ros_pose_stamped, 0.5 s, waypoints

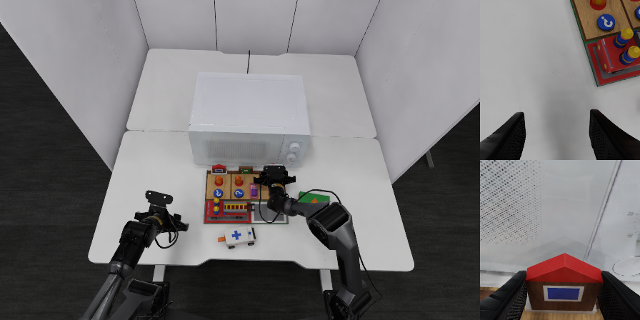R 485 -99 68, 89 0 -46, 3 -100 6, 55. L 226 260 192, 52 -11 -85, -21 -98 0, 50. Camera -93 47 1073, 52 -1 -85, 2 -100 2
right_pose: {position: {x: 0.4854, y: -0.0987, z: 0.0676}, orientation: {x: 0.855, y: 0.027, z: 0.518, w: 0.016}}
right_gripper: {position: 0.0554}
left_pose: {position: {x: 0.2260, y: 0.2602, z: 0.1920}, orientation: {x: 0.956, y: -0.102, z: 0.273, w: 0.028}}
left_gripper: {position: 0.0500}

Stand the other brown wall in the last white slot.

right_pose: {position: {x: 0.4897, y: -0.0987, z: 0.0705}, orientation: {x: 0.850, y: 0.027, z: 0.526, w: 0.020}}
right_gripper: {position: 0.0442}
left_pose: {position: {x: 0.2261, y: 0.2602, z: 0.1920}, orientation: {x: 0.956, y: -0.102, z: 0.273, w: 0.028}}
left_gripper: {position: 0.0496}
